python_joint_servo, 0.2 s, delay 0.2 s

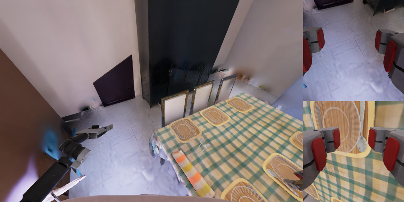R joints -117 50 -68 91 24 -61 -36, 256 -887 110, 22 -40 -89, -38 81 -46, 63. L joints -88 -92 108 -90 23 45 -31, 610 423 133, 73 2 -68, 3 -100 0, 106. Torso joints 245. Base. Camera 77 1 902, 76 1 -66, 1 -100 0
right.servo_j([-2.037, 0.869, -1.180, 1.587, 0.420, -1.068, -0.630])
right.gripper.move(0.063)
left.servo_j([-1.538, -1.606, 1.892, -1.570, 0.404, 0.789, -0.533])
left.gripper.move(0.106)
torso.move(0.245)
base.move(0.000, 0.000, 0.000)

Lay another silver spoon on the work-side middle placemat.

right.servo_j([-2.063, 0.867, -1.146, 1.649, 0.429, -1.114, -0.628])
